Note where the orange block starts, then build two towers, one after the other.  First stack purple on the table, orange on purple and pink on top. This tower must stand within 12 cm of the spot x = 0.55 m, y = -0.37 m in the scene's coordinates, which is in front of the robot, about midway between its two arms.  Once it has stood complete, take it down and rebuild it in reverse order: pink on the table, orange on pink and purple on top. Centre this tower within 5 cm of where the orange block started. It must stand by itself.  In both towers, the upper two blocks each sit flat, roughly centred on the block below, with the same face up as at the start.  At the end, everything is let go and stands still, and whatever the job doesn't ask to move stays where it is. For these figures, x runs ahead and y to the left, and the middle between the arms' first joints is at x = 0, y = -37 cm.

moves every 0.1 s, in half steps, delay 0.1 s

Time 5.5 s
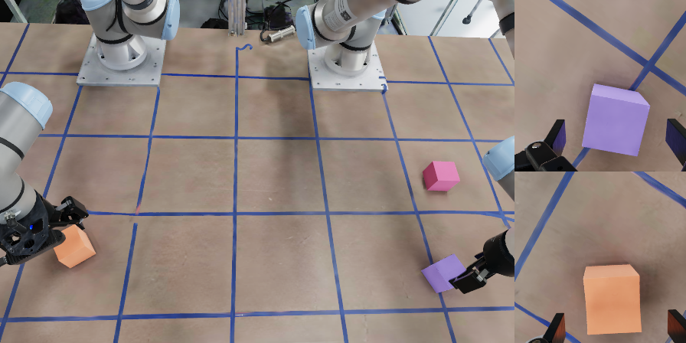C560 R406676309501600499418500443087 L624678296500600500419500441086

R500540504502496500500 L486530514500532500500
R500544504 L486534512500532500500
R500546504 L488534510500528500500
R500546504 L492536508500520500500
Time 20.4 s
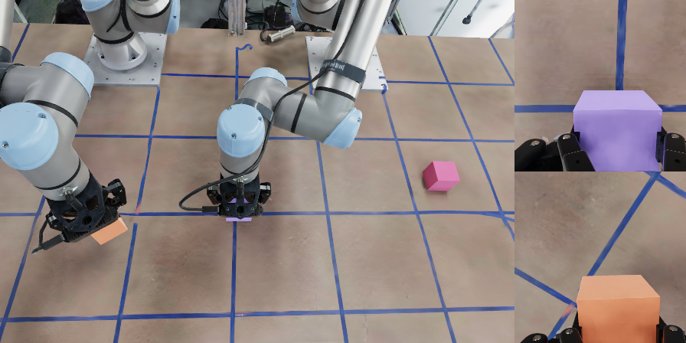C560 R430667316501600500419500441053 L500685334500600499400500496055

L500506502
L500504502
hold
hold
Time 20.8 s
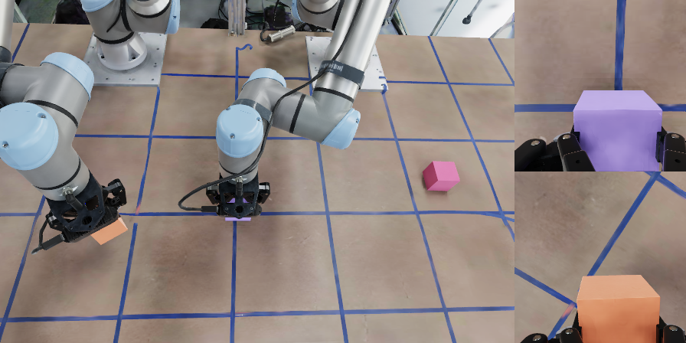C560 R430667316501600500419500441053 L500686335500600500400500496055

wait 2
L500510500
L500520500
L500528500
L498532500
L498526500
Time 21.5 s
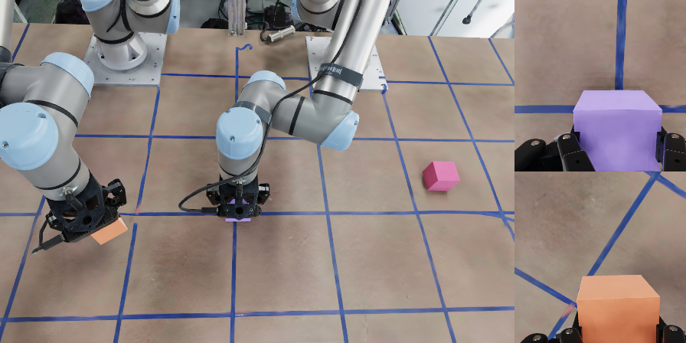C560 R430667316501600500419500441053 L500688335500600500400500496055

L498522500
L500514500500500500531
L500508500500500500531
L500504500500500500531
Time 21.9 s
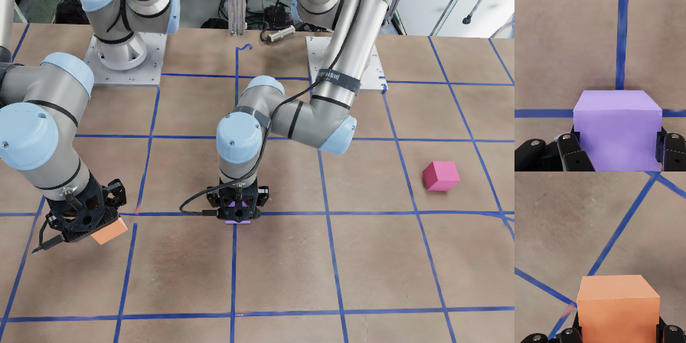C560 R430667316501600500419500441053 L500691335500600500400500496055

L500502498500500500531
L500500498500500500531
L500500498500500500517
hold
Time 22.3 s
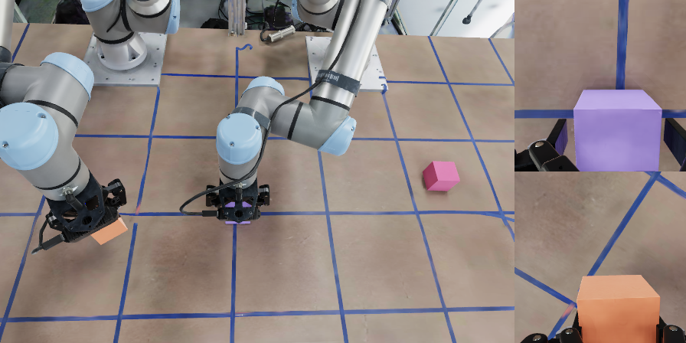C560 R430667316501600500419500441053 L500691335500600500400500496085

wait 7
L500484502
L500468502
L504440502
L506412500
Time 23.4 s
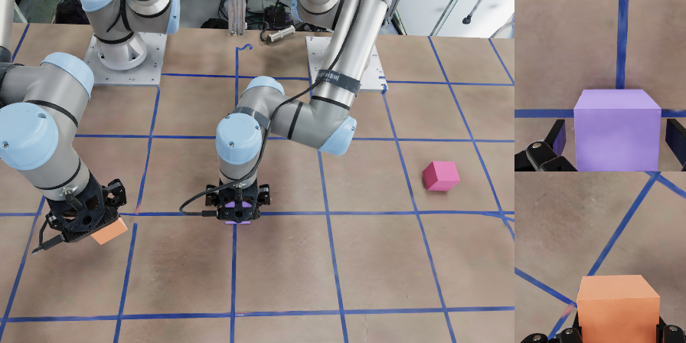C560 R430667316501600500419500441053 L500690335500600500400500496086

L528398505
L550390509
L568400514
L578414518
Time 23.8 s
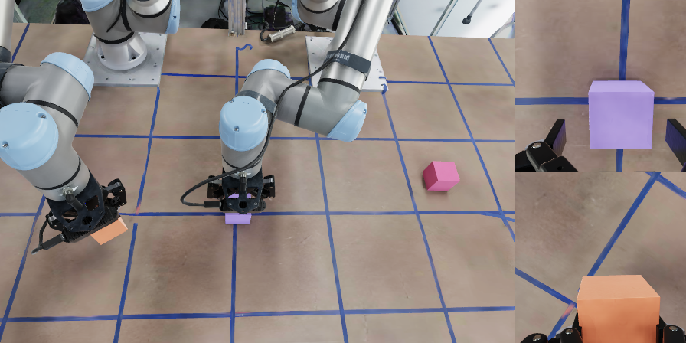C560 R430667316501600500419500441053 L502679335500600500400500496086

L562440516
L542462513
L524478509
L512490504
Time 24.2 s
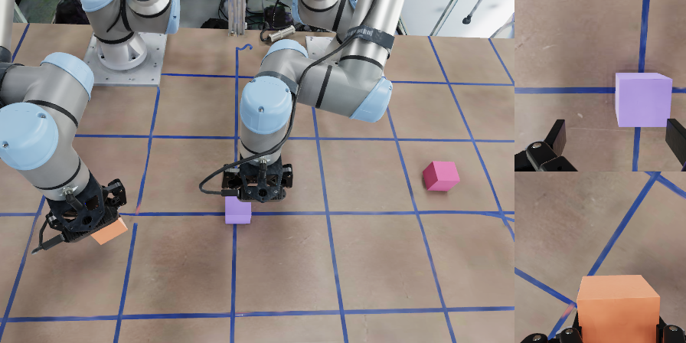C560 R430667316501600500419500441053 L510671337500600500400500496086

L506494504
L502496502
hold
hold
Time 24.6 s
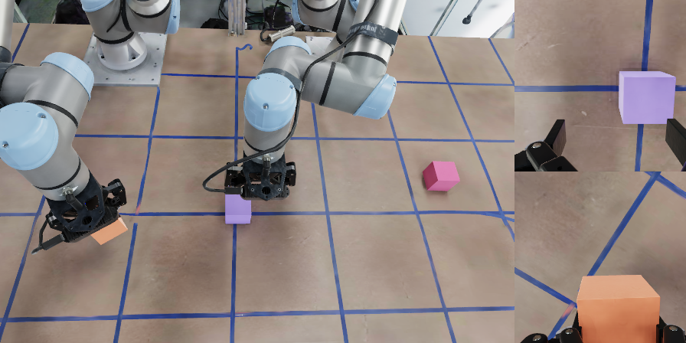C560 R430667316501600500419500441053 L511670337500600500400500496086

hold
L512502496
L550504487
L609506475
L677508464500502500500
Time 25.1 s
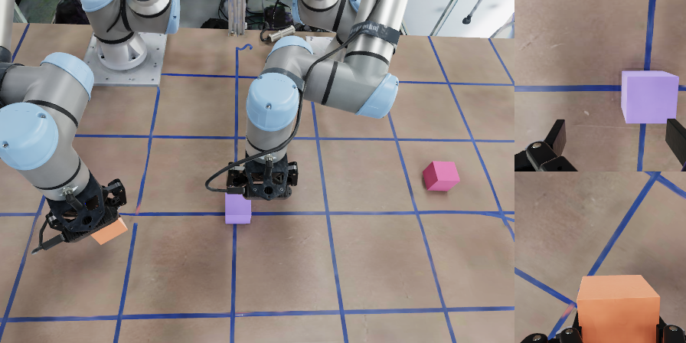C560 R430667316501600500419500441053 L513670337500600500400500496086

L747512462
L711510471
L753514482
L790516501500504500500
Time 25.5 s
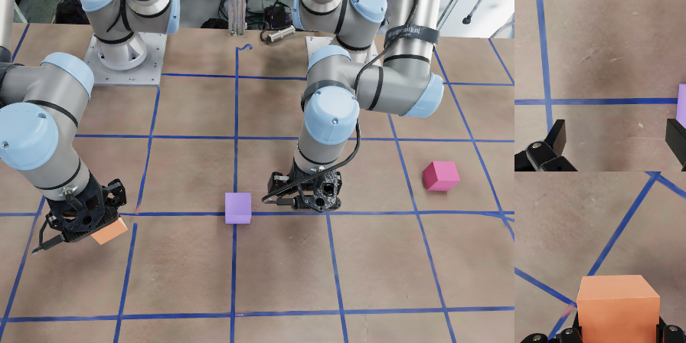C560 R430667316501600500419500441053 L537671333500600500400500496086

L738514506
L775516529
L703512527
L741514552
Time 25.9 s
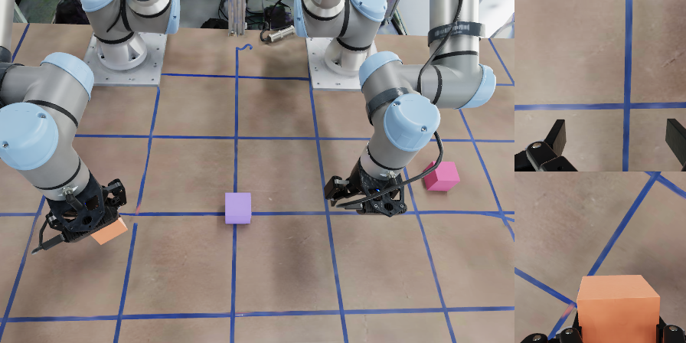C560 R430667316501600500419500441053 L569673333500600500400500498086

L770518579500502500500
L720514571
L736518596
L731518616500504500500
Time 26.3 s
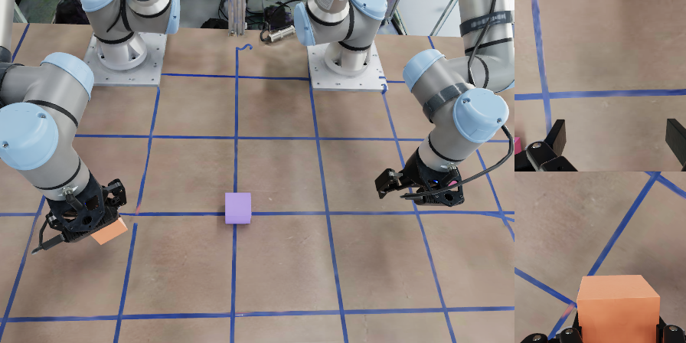C560 R430667316501600500419500441053 L598674340500600500400500498086

L680514594
L677516608
L657516608
L641514606
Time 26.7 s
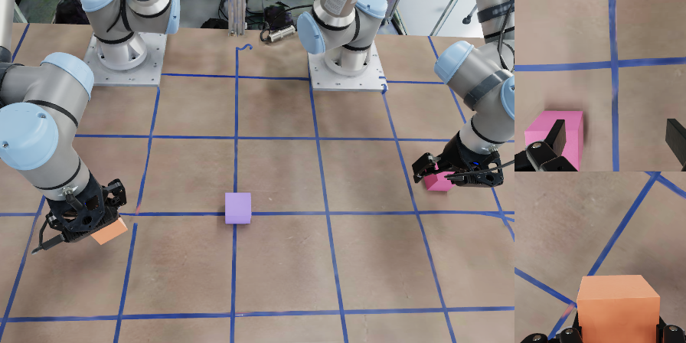C560 R430667316501600500419500441053 L622676353500600500400500500086

L610512587
L573508560
L543506537
L522502519
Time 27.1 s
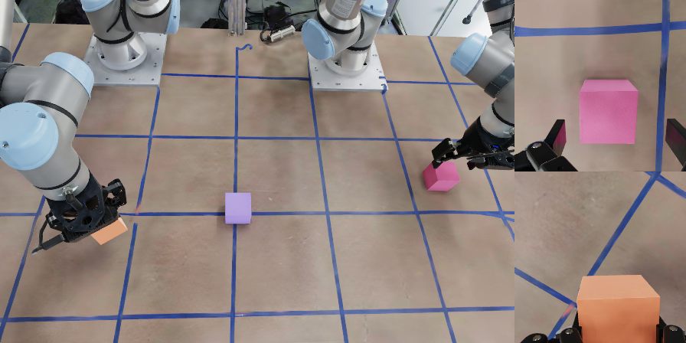C560 R430667316501600500419500441053 L636678364500600500400500500086

L512502508
L506500502
hold
hold
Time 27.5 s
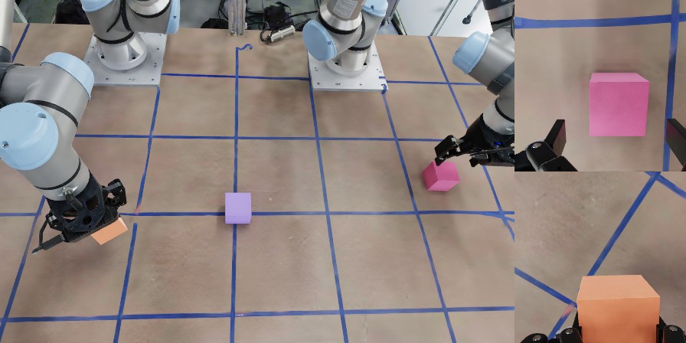C560 R430667316501600500419500441053 L638678365500600500400500500086

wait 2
R506500500502502500490
R524500501502506500490
R552502503502512500490
R586504506500520500490
R620504511500528500490
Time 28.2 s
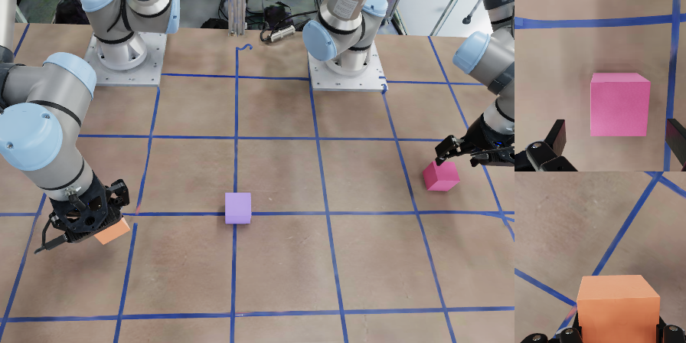C560 R432667316501600500418501443053 L638678365500600500400500500086

R650504518500536500490
R675506526500542500490
R693506537500546500490
R705506547500548500490
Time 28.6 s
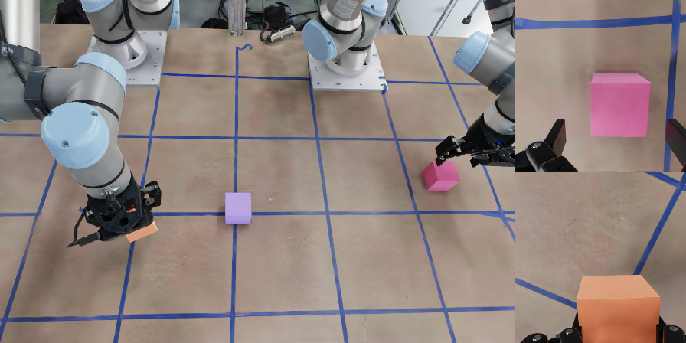C560 R449667318501600500411501455053 L638678365500600500400500500086

R709506557500550500490
R706506565500550500490
R696506569500548500490
R680506571500544502490
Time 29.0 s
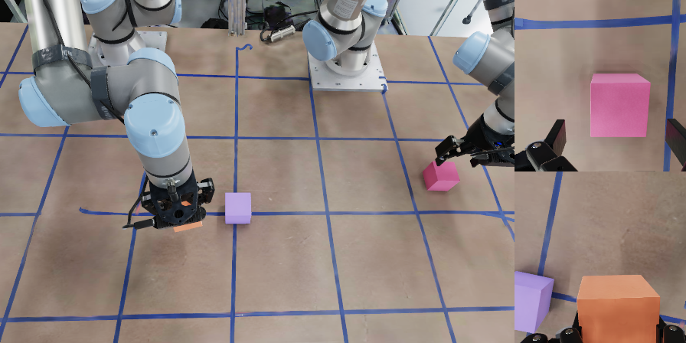C560 R473668324501600500403501474053 L638678365500600500400500500086

R658506568500538502490
R631506559500532502490
R597506546500524500490
R561504532500516500490
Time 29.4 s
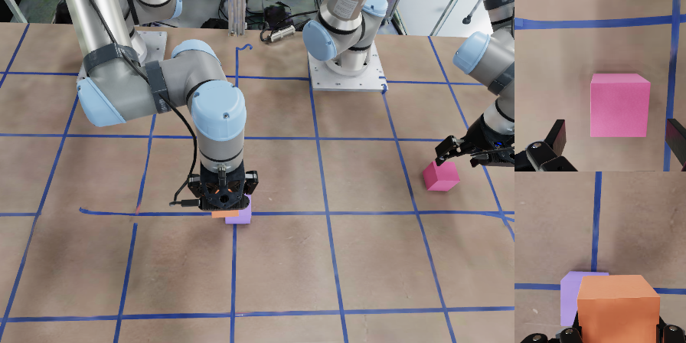C560 R493669332500600500400500491053 L638678365500600500400500500086

R536502519500508500490
R520502510
R510502504
R506502502
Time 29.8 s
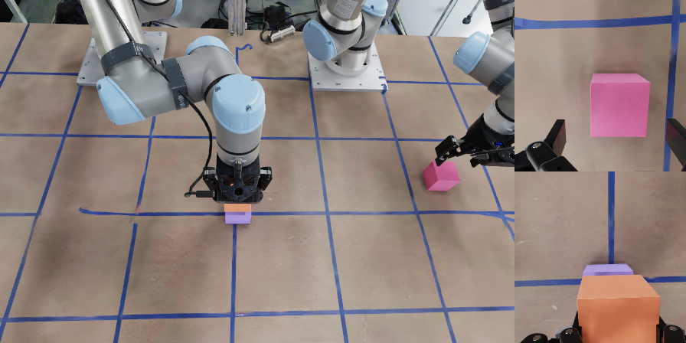C560 R499669335500600500400500496053 L638678365500600500400500500086

hold
hold
hold
hold
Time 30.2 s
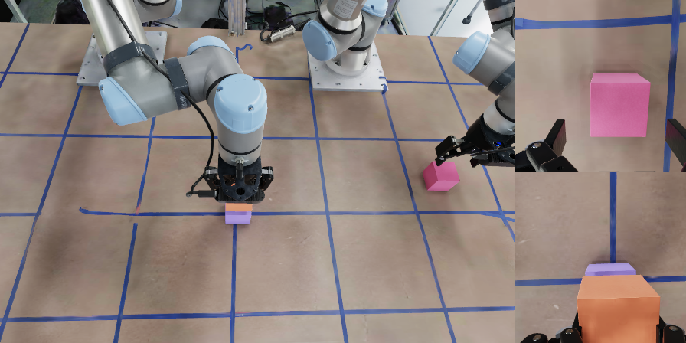C560 R499669335500600500400500496053 L638678365500600500400500500086

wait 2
R498504500 L496510498
R498510500 L492518496500502500500
R498514500 L490526494
R496520500 L488532492
R496522500 L490536494
R496522500 L492538494
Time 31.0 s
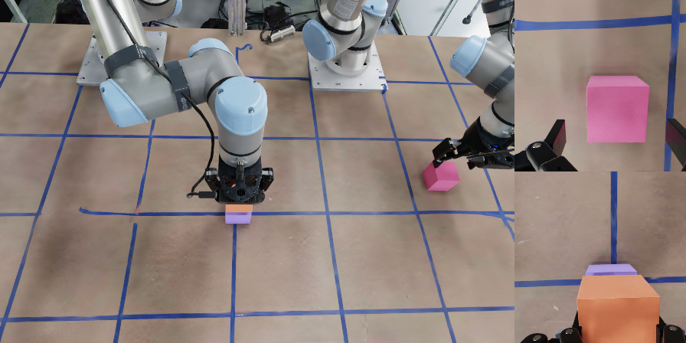C560 R499670335500600500400500496053 L637680365500600500400500501086

R496522500 L494540496
R496522500 L496540498
R496522500 L498540498
R498520500 L498540498
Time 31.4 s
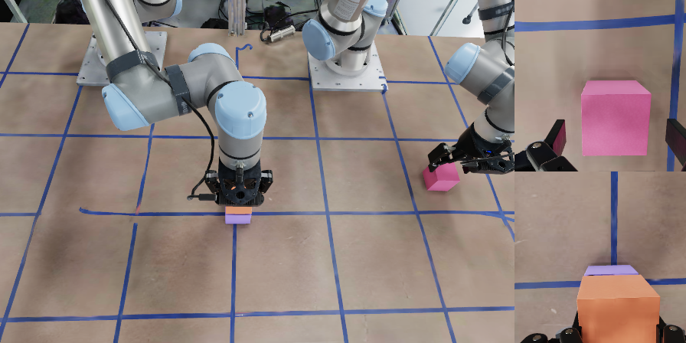C560 R499673335500600500400500496053 L637685364500600500400500501086

R498516500 L498538498
R498514500 L498536500
R498510500 L498528500
R498508500 L498520500
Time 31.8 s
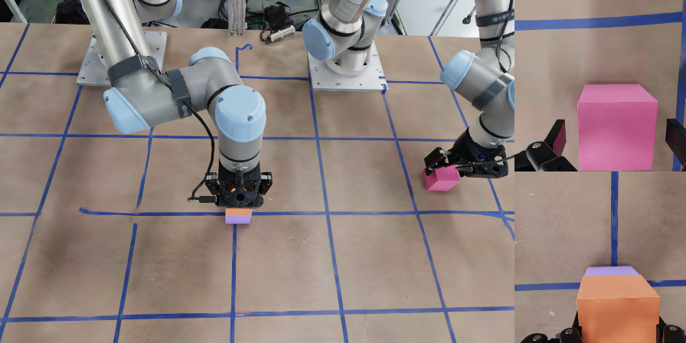C560 R499675335500600500400500496053 L637689364500600500400500501086

R498506500500500500534 L500514500500502500460
R498504500500500500534 L500508500500502500460
R498502500500500500534 L500506500500502500460
R498502500500500500534
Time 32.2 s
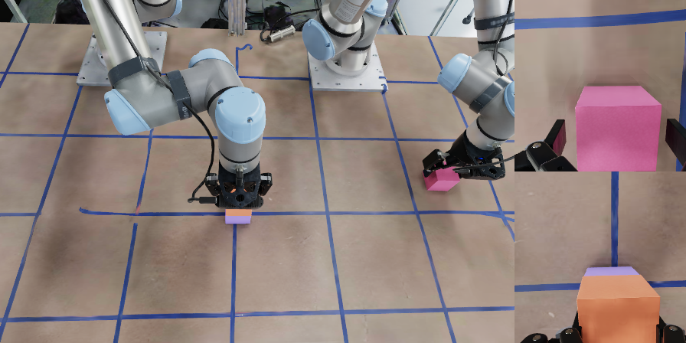C560 R499675335500600500400500496055 L637691364500600500400500501083

R498500500500500500529 L500502500500500500460
R498500500500500500512 L500502500500500500460
L500500500500500500460
L500500500500500500460
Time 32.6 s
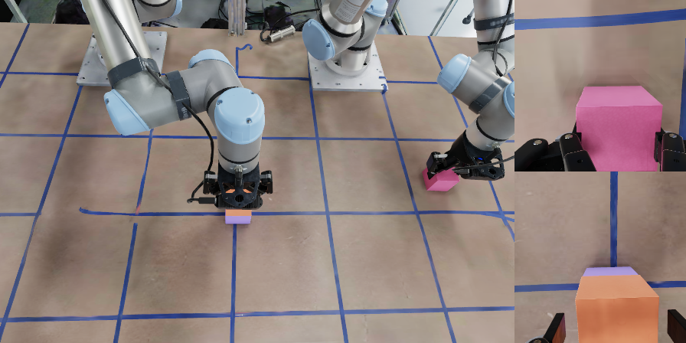C560 R499676335500600500400500496086 L637691364500600500400500502053

L500500500500500500460
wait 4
R502478500 L498480500
R502458500 L498460500
R496430502 L478430495
R490406500 L460404489
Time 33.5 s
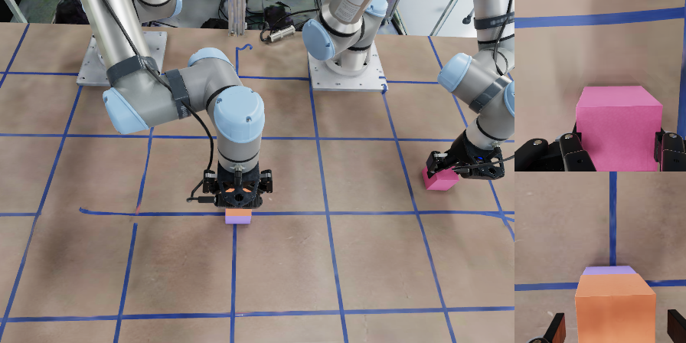C560 R499674335500600500400500496086 L636690364500600501400500502053

R464396503 L426392480
R438390502 L401388476
R406392506 L381390473
R382394507 L369392471
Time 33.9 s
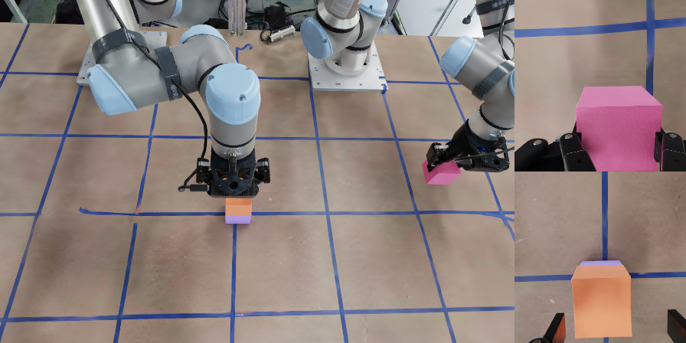C560 R495662335500600500400500496086 L629679363500600501400500502053

R366400509 L365394471
R356402510 L363396471
R352402510 L361396471
R350402510 L361396471
